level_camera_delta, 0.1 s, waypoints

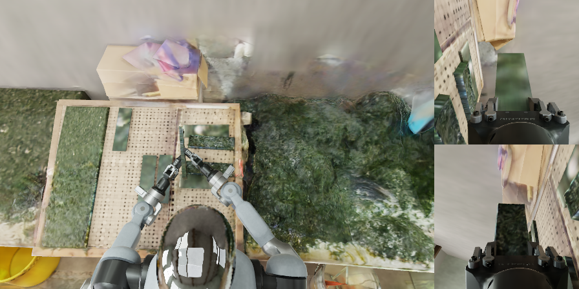R -129 1018 670, -74 -17 65, 4 95 30, 52. L -134 1030 634, 53 -28 80, -4 -95 -30, 52. Camera 1269, 2 82 57, 100 -2 0

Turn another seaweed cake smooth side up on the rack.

R501500500500500500521 L500499500500500501484
